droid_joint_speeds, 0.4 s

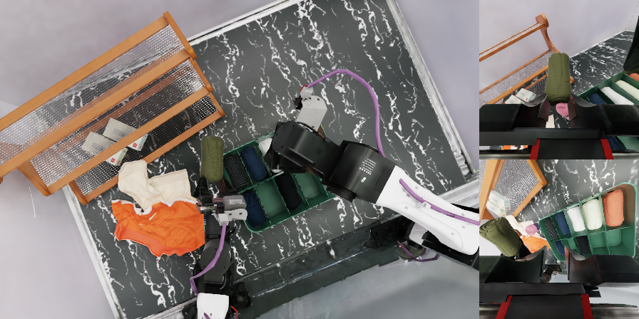R joints 40 114 121 -71 6 64, 348 -6 221, 42 20 -89, -36 -86 -36, 38. L joints -28 73 31 42 -8 19, 375 147 212, 94 -34 0, -32 -89 -33, 34. Camera 349 85 898, 3 -1 -100, -38 -92 0

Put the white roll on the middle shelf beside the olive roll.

[0.00, 0.03, -0.05, 0.03, -0.02, -0.18, 0.60, 0.45, -0.13, 0.00, -0.13, 0.18, -0.16, 0.68]
